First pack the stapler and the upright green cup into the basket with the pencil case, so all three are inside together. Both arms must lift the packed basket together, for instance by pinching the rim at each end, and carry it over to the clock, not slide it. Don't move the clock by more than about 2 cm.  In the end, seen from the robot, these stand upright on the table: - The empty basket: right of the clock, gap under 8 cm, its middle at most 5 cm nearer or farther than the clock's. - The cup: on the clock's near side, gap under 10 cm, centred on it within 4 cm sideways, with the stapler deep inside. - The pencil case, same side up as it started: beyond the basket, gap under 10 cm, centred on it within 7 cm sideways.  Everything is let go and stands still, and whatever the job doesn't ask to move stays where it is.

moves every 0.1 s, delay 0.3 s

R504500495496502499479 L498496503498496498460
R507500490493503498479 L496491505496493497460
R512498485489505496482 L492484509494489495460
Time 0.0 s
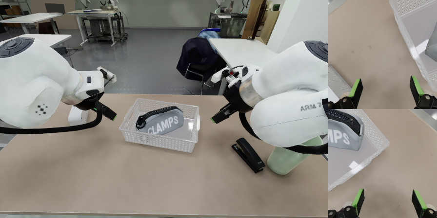C538 R553600367479584550577483561083e603490244 L445603368518587546586509449082e399491247

R514498481486506495491 L491480510493486494465
R516499479484507494500 L490480511493486494475
R515498481485507494500 L492481511493486494485
R515499480485507494500 L494485508494489495495
R515499480485507495500 L496489506496492496500
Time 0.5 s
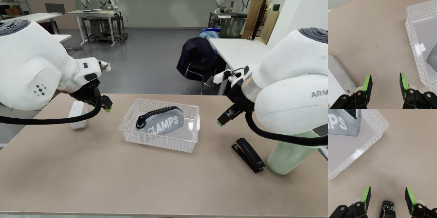C538 R559601358489594532582491557062e604490240 L441596373517590541595497468041e398491246

R516498480485507495500 L498496503498496498500
R515499481485507495500
R514499481485506495500
R513499484486505495500
R509498489491504497500
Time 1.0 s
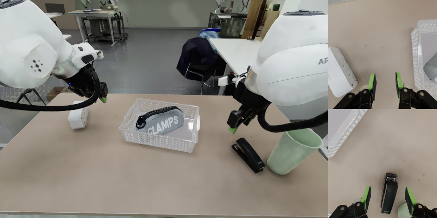C538 R567601347501600505588497548062e604490240 L439592375517591538598490481036e398491246

R507499492493504498500
R507500491493503498500
R507499492493503498500
R504499495495503498500
R504499494496502498500
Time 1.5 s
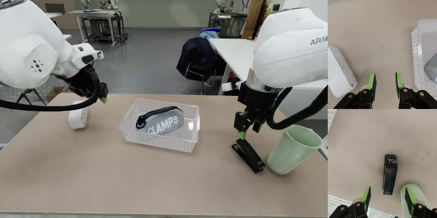C538 R572601340507599487591499541062e602490244 L439592375517591538598490481036e399491246

R504499494496502498500
R505499495496502498500
R505499496495502499500
R503499498497501499500
hold
